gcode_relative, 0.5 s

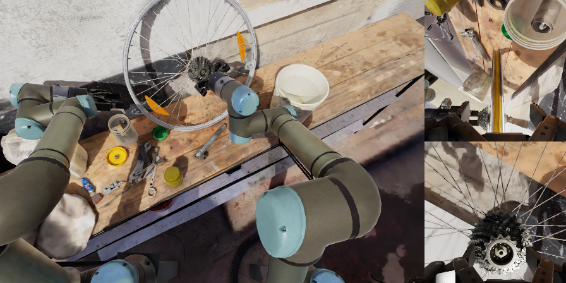R 716 88 293, 76 46 -45, -63 66 -41, 73. L 597 399 251, 28 -87 -41, 76 46 -45, 85. Camera 72 40 991, 45 0 -90, 4 -100 1

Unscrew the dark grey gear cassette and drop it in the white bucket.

T1 G91 G1 X0.3 Y0.3 Z-0.5 A0.0 B0.0 C0.0 S72.2
T2 G91 G1 X0.0 Y0.0 Z0.0 A0.0 B0.0 C0.0 S84.1
